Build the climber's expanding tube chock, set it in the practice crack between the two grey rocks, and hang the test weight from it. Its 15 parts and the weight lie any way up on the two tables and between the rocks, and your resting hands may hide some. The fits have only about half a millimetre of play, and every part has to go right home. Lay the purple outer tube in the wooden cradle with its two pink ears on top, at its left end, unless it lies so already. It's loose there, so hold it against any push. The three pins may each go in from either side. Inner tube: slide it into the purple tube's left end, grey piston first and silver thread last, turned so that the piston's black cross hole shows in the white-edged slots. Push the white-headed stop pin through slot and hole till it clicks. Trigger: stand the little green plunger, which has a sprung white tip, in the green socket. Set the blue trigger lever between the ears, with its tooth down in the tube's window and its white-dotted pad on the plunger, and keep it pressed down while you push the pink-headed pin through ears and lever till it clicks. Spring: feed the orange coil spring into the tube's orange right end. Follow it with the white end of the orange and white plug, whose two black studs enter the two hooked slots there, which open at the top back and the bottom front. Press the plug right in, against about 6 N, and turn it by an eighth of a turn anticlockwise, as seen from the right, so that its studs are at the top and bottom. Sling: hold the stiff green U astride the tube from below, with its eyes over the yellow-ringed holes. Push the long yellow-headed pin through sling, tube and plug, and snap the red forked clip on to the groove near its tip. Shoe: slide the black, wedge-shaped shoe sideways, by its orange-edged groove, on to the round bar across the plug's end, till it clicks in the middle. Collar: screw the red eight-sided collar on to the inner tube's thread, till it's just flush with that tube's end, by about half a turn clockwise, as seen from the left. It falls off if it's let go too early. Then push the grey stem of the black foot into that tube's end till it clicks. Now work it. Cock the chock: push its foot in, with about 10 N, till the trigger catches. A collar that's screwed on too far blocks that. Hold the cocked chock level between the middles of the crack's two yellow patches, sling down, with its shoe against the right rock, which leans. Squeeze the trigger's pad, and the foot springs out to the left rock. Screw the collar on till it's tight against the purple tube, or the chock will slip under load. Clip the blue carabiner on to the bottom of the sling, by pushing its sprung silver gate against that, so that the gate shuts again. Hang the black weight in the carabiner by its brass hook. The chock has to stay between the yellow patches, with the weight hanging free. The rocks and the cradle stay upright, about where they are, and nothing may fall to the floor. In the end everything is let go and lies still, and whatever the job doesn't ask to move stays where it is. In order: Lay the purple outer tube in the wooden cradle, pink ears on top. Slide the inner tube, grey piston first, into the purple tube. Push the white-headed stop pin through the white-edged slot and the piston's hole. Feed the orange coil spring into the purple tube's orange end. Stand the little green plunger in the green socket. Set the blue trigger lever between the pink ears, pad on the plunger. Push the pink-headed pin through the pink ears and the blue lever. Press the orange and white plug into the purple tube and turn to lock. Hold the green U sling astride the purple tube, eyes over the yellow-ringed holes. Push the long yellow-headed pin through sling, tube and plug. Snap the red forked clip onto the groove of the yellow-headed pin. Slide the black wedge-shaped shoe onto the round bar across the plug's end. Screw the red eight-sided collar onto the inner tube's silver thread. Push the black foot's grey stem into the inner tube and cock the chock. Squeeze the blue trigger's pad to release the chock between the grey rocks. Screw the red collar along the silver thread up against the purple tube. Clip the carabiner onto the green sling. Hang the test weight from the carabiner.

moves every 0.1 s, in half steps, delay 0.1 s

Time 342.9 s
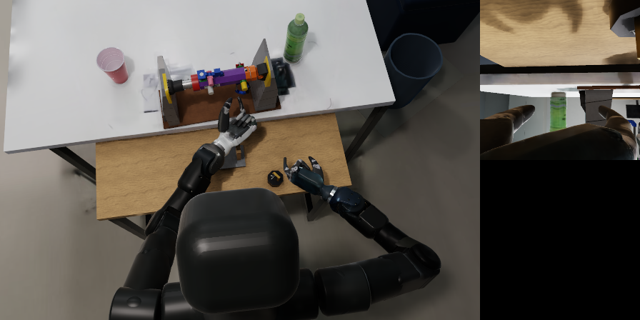C571 R542793349498549587400500497067e609762267 L490774390495454589570562536025e442776290

R481498486 L389466464525482514500
R460496472 L391462464525482514500
R440514452 L395460462525482516500
R427536437498500502500 L395460462522480518500
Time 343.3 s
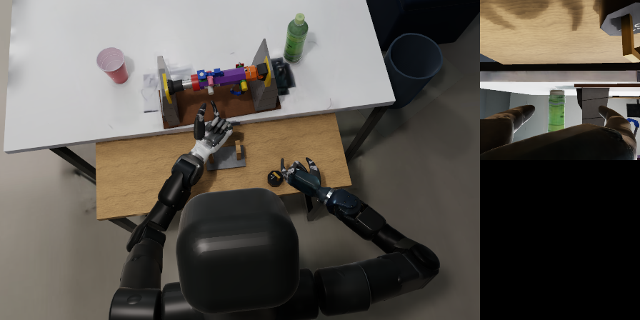C571 R538792347499548588400501498067e607763266 L470767383491439578558561554025e429781281

R433568440 L406458453522482518500
R440582450495498506500 L415456446524482520500
R460576472 L423454439524484520500
R473558484496500502500 L426454435522484520500
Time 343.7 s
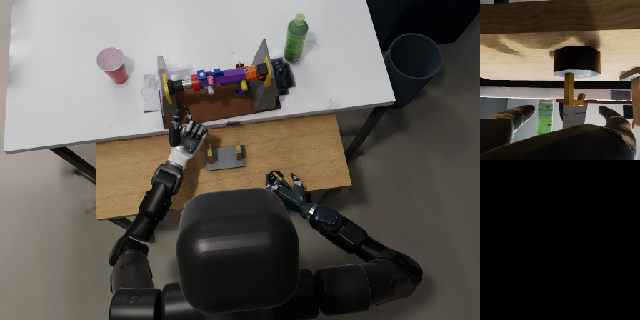C571 R527804338498549587400502497067e600771261 L452758374491425566542557571025e418782273

R486530495 L434452432522484522500e463506440
R492510497 L440454430522484524500e467506439
R496500498e505494511 L461468444514490517500
Re507492513 L478478460509494513500
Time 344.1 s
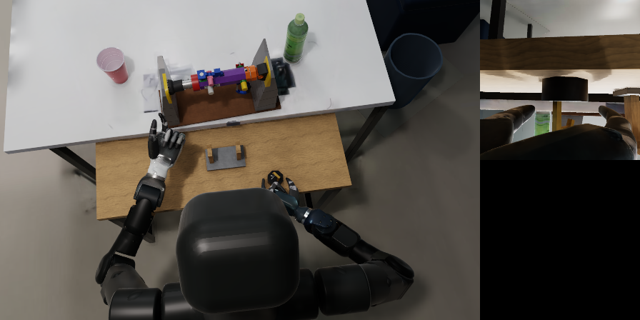C571 R525809336498550587400501497067e597774260 L439747362496415552526550583025e410782263

L490488479505496507500
R503496506 L497496492
hold
hold
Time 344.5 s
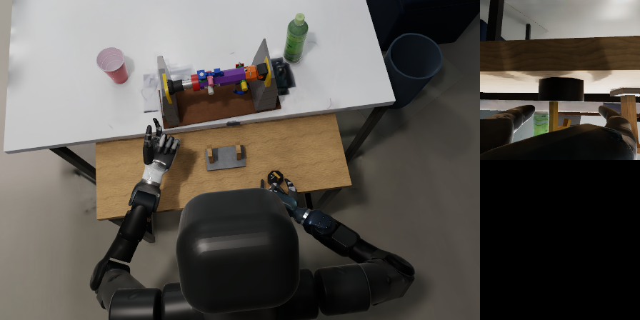C571 R524809336497550587400501496067e597774261 L437746358499413550522548585025e407782259

hold
hold
hold
hold
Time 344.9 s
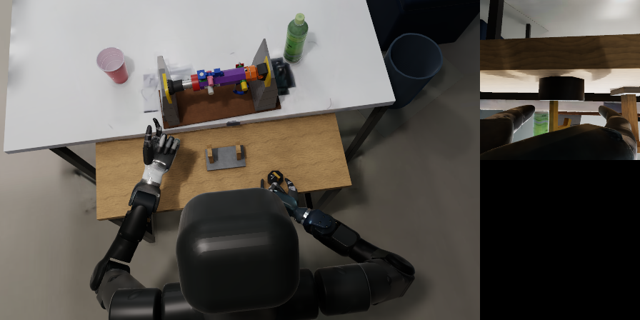C571 R525809336497550587400501497067e597774262 L437746358499413550522548585025e407782259

hold
hold
hold
hold
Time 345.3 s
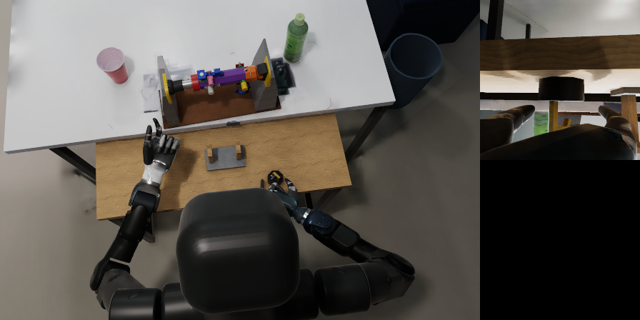C571 R525809336497550587400501497068e597774262 L437746358499413550522548585025e407782259

hold
hold
hold
hold
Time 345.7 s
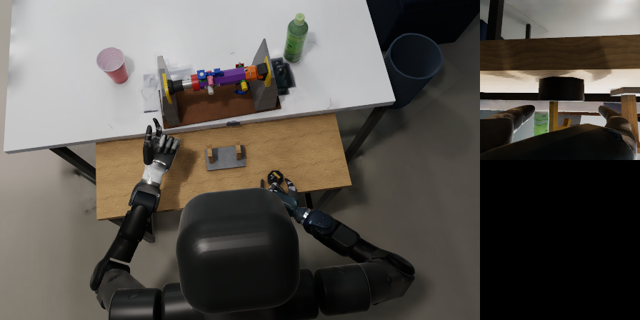C571 R525809336497550587400501497068e597774262 L437746358499413550522548585025e407782259

hold
hold
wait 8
R498508504
R497514508
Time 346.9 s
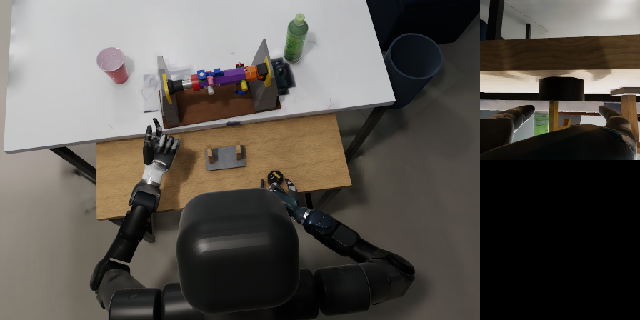C571 R525809337498550587400501497068e597774262 L437746358499413550522548585025e407782259

R495514508500498502500
R493510507
R495512508
R495512508
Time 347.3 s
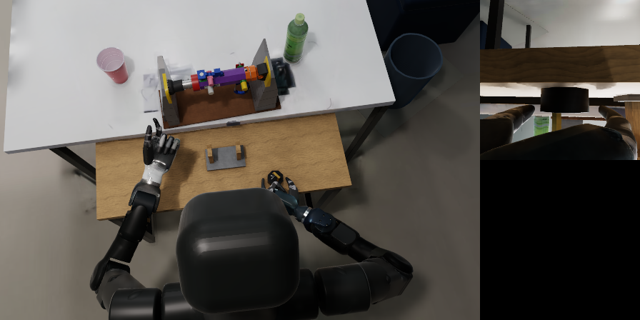C571 R525812338498550587400501497068e596774263 L437746358499413550522548585025e407782259

R495510506
R494504503
R494500501
R494498499
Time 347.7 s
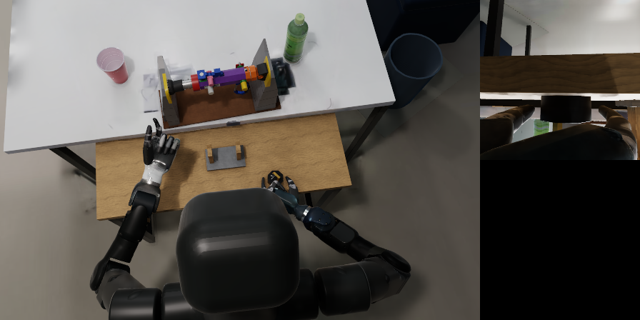C571 R526814339498550587400501497068e595775263 L437746358499413550522548585025e407782259

R496500498
R496500498
hold
hold
R498500500500500500460
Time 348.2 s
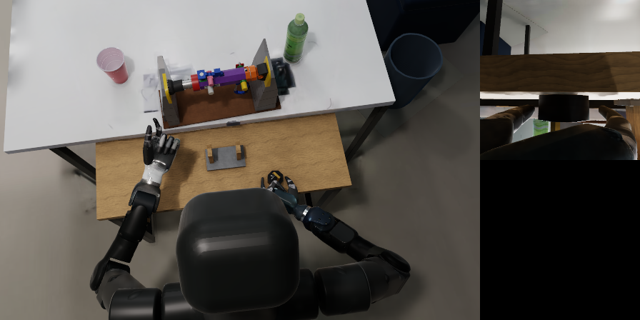C571 R525814339497550587400501496068e595775263 L437746358499413550522548585025e407782259

R500500500500500500460
R500500500500500500460
R500500500500500500460
R500500500500500500460
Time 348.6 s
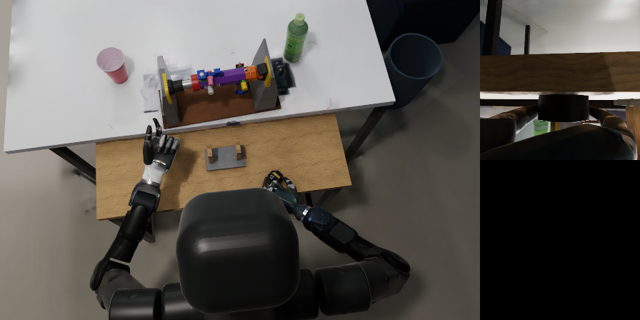C571 R525814339497550587400500496050e595775263 L437746358499413550522548585025e407782259

R500500500500500500460
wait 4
R501478508500502500490
R505458516502506500490
R493432537504510502490
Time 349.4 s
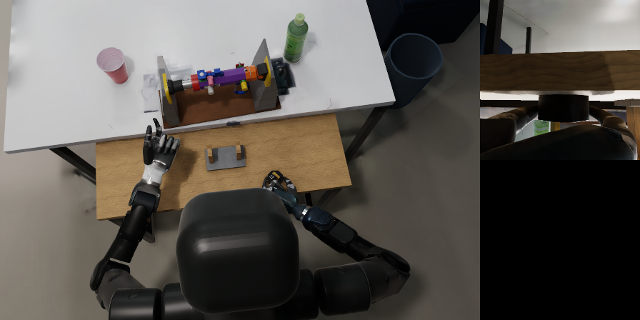C571 R525813339498552586400501497050e595775264 L437746358499413550522548585025e407782259

R486408563507516507490
R476396582511518509490
R472398588511518509490
R464404585507518509490
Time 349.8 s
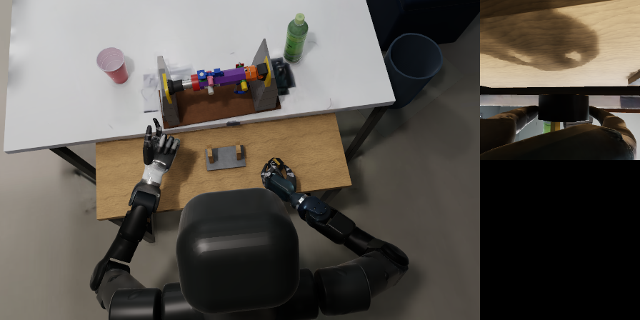C571 R524803349508553584400501509050e593775270 L437746358499413550522548585026e407782259

R460404585509520509490
R454406588509520509490
R448412588507520509490e439486599
R442424589508522505490e428480604
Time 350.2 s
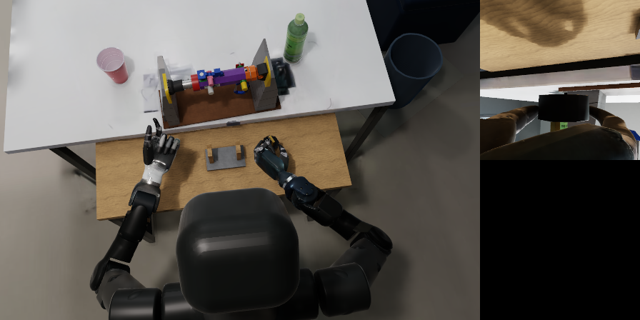C571 R519792363520554581403500524050e583776282 L437746358499413550522548585026e407782259

R437428593510524503490
R430446588508524503490
R421466579506524505490e389482576
R419486571508524503490e388480564
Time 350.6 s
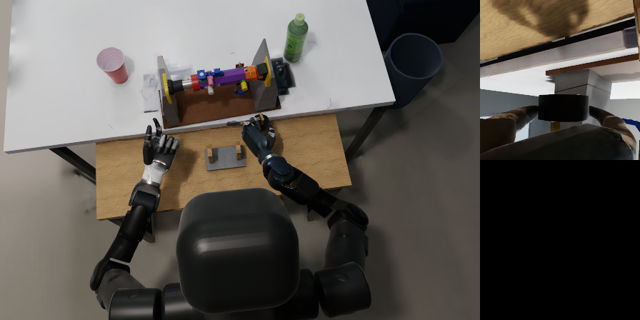C571 R511787379536554576409501542050e568774297 L437746358499413550522548585026e407782259

R421494569510522499490
R439492557510514497490
R454490542508508499490
R472480526508504501490
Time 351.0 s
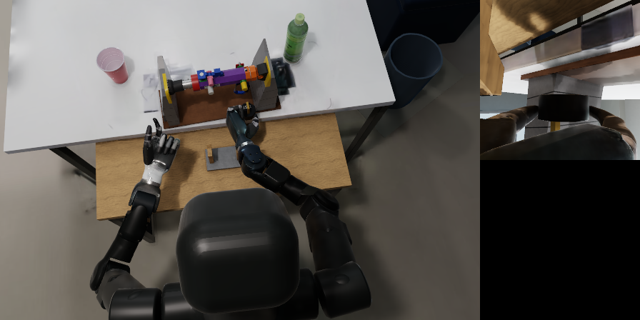C571 R501791390548551571416503554050e550772305 L437746358499413550522548585026e407782259

R487476515508502503490
R493474509508500503490
R497476508506500503490
R497478508506500501490
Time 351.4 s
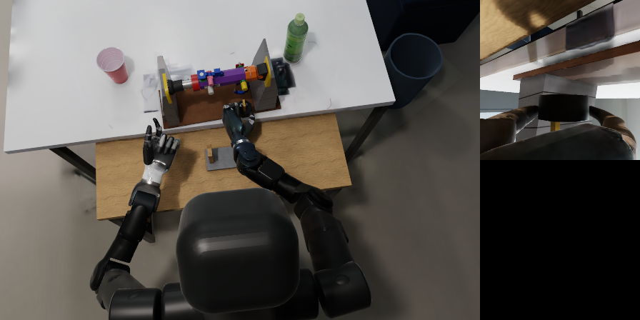C571 R499791391549551571417502555050e547771306 L437746358499413550522548585026e407782259

R497478508506500501490
R499482506
R500488504
R502494502
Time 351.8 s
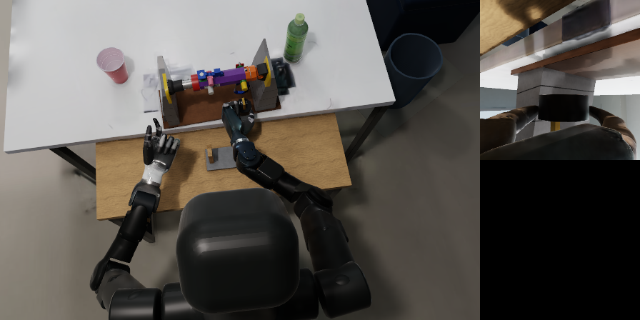C571 R499789392548549572417501555050e546770307 L437746358499413550522548585026e407782259

hold
hold
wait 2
R491496505
R485494513502498502490
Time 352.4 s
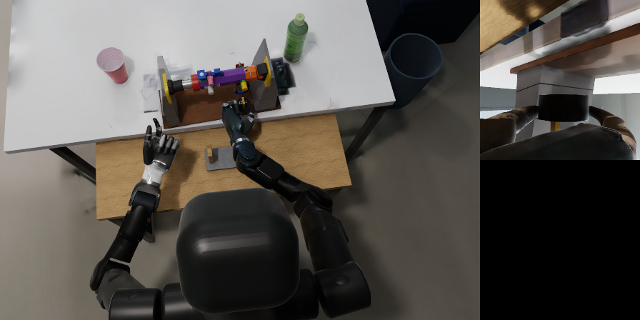C571 R499788392548549572417501555050e546770307 L437746358499413550522548585026e407782259

R482492516
R483494514
R487496515
R490498517
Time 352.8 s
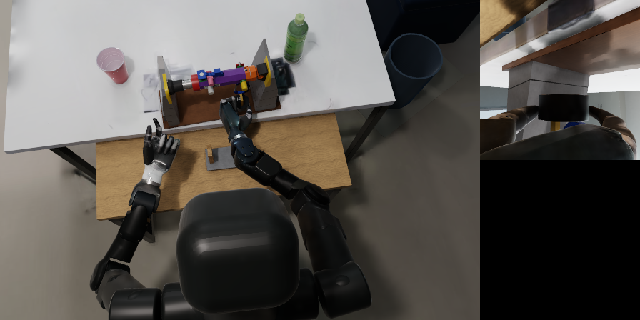C571 R497787395548549573416500555050e544769309 L437746358499413550522548585026e407782259

R492500517
R494500518
R493502515
R493502515
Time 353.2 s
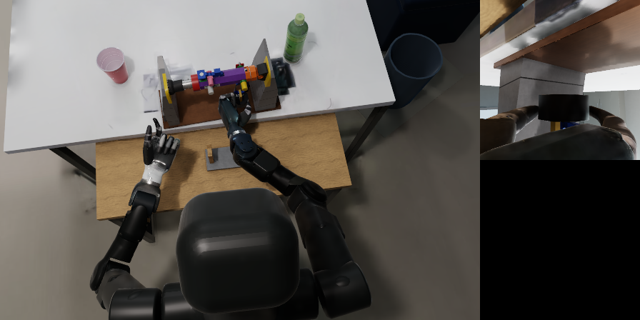C571 R496787399548548573416500555050e542767310 L437746358499413550522548585026e407782259

R493502515
R492500517
R493512509
R494520501
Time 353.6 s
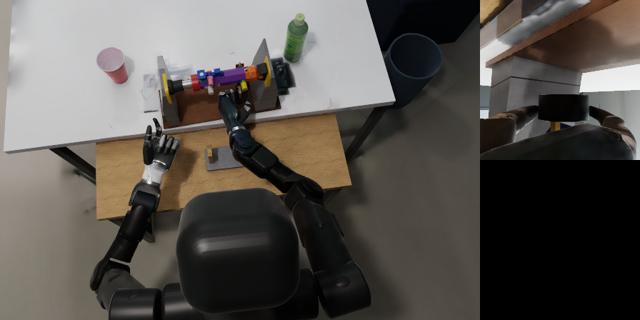C571 R496787402548548573416499555050e540765312 L437746358499413550522548585026e407782259

R496522498
R502518498
R508514499
R512514501
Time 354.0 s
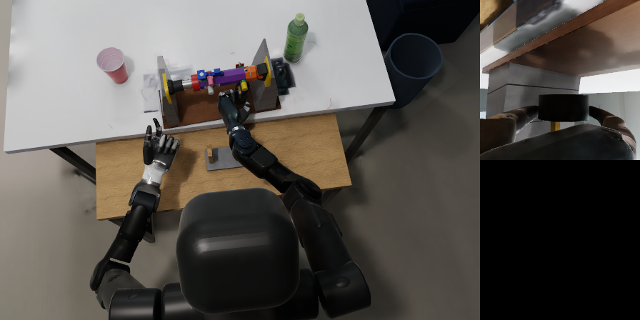C571 R495790402547549573416499555050e538765312 L437746358499413550522548585026e407782259

R516514501498502498490
R514512501
R512514501
R510514501
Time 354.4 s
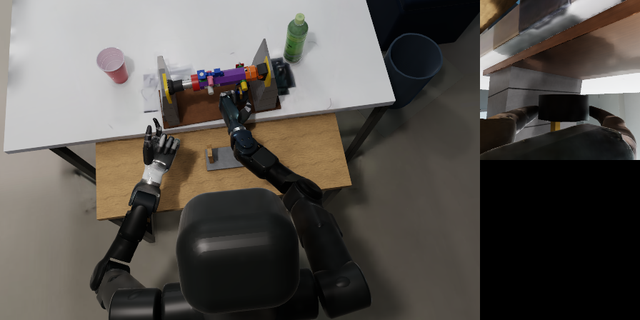C571 R496791402548549573416499555050e539765311 L437746358499413550522548585026e407782259

R508512499
R506510499
R504510498
R504510498
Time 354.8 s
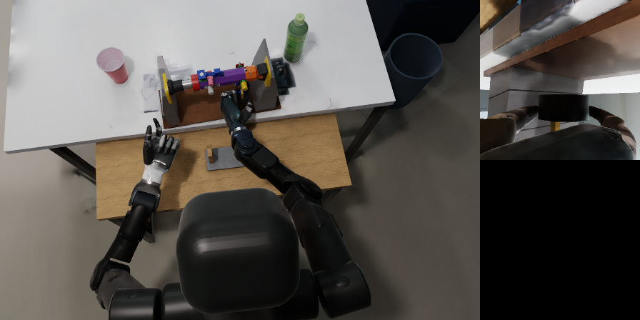C571 R497791403548548573417499555050e539766311 L437746358499413550522548585026e407782259

R504510498
R504510498
R504510498
R504508498
R504508498
R502508498
R502506498
R500504498
R500504498
R500504498
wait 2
R500502498500500500529
R500502498500500500529
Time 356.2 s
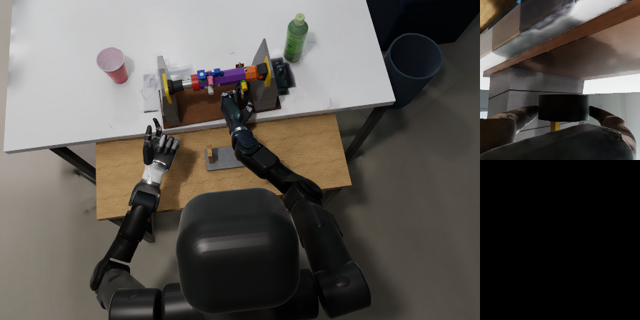C571 R497791403548548573417499555050e539766311 L437746358499413550522548585026e407782259

R502502500500500500519
R500500500500500500505
hold
hold
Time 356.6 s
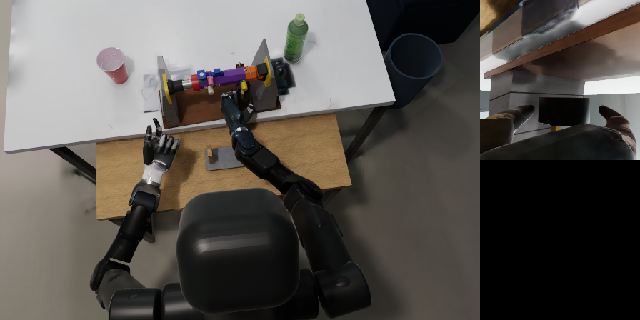C571 R497792403548549573417499555068e539766311 L437746358499413550522548585026e407782259

hold
R494496501
R488496501500498502500
R490496499
R492496499
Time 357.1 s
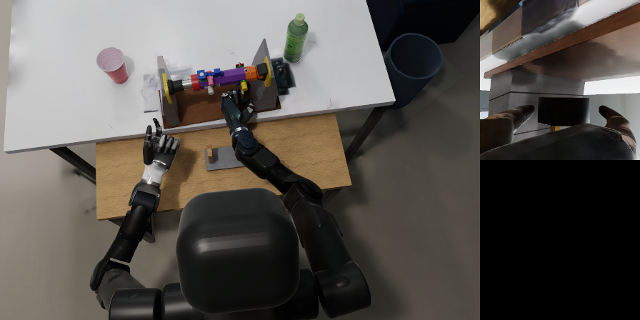C571 R498792403548549573416499555068e539766311 L437746358499413550522548585026e407782259

R496498500
R496498500
R496498500
R496498500
R496498500
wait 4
R505498492
R512498483500502498500
R515492465
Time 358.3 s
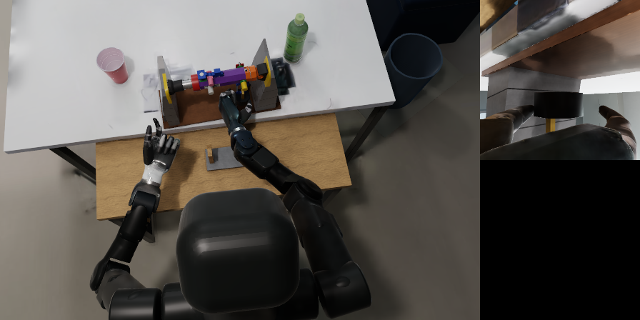C571 R496790402546549574416498554068e540766311 L437746358499413550522548585026e407782259

R517492449
R520486436
R527484428498502500500
R551482426496504502500
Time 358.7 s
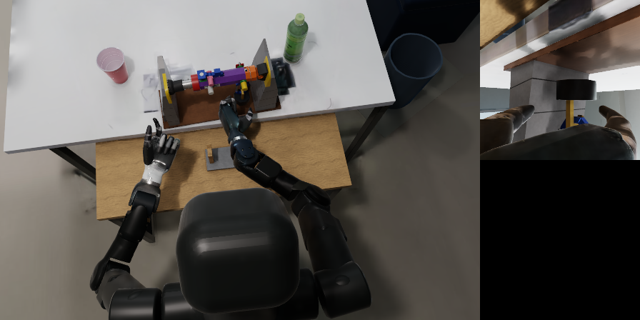C571 R497786392547549573417498555068e546770307 L437746358499413550522548585026e407782259

R571480426
R585482425498504500500
R591482424
R595484426e603494471
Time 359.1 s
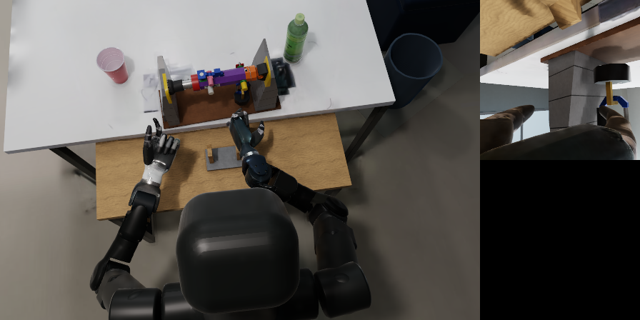C571 R507779377547551572417497556068e559774301 L437746358499413550522548585026e407782259

R597484428e609484474
R609486452503500494500
R613494470503498494500
R597510493501500492500
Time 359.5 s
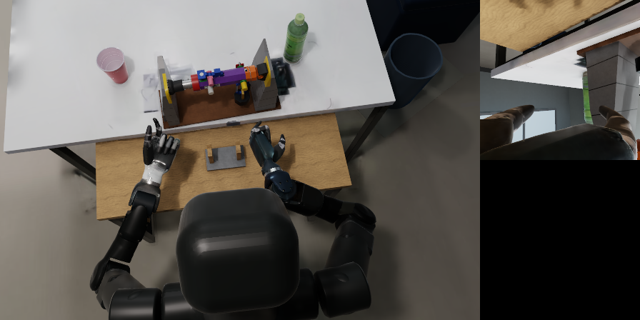C571 R522775365545551573416496554068e577772295 L437746358499413550522548585026e407782259

R575516511501502492500
R543514512499502494500e538474499
R524508506e520482506
R512500503
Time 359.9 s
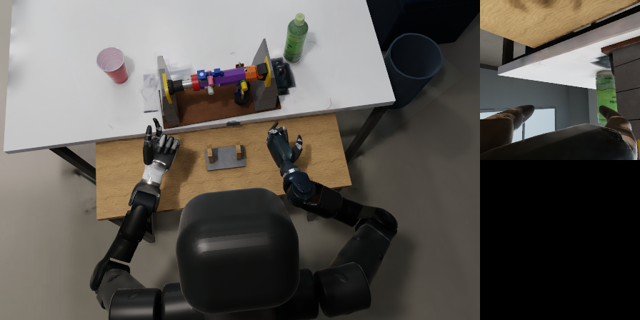C571 R533777366546550573416498554068e588768292 L437746358499413550522548585026e407782259

R506498503
R504500500
R504500500
hold
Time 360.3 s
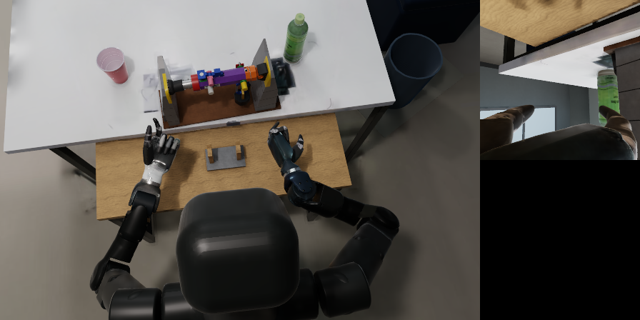C571 R534777366547550573416499554068e589768292 L437746358499413550522548585026e407782259

hold
hold
hold
hold
